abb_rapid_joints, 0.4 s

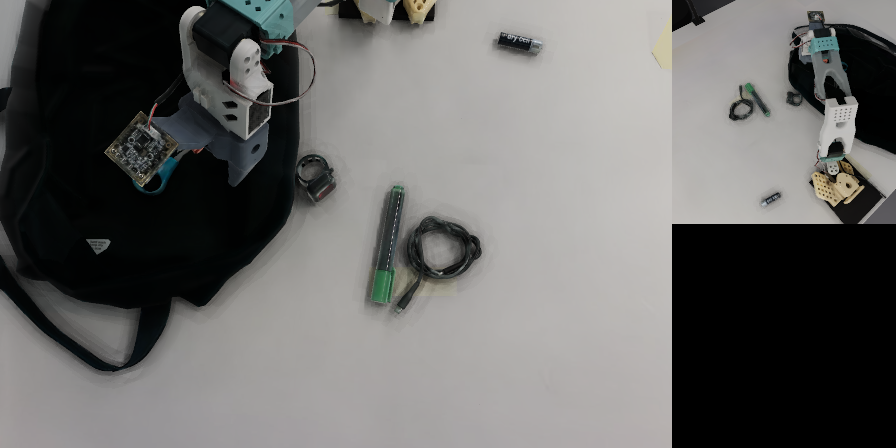R joints 32 25 -33 77 -94, 241 -156 97, 31 -19 -93, 60 80 4, 42. Camera 380 -23 534, -20 -5 -98, -6 100 -4
MoveAbsJ [31.5,25.5,-33.5,77.4,-93.7], vmax, fine, tool0;
g_MoveTo 41.9;

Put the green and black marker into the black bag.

MoveAbsJ [18.4,15.9,-20.3,75.8,-94.7], vmax, fine, tool0;
g_MoveTo 42.1;
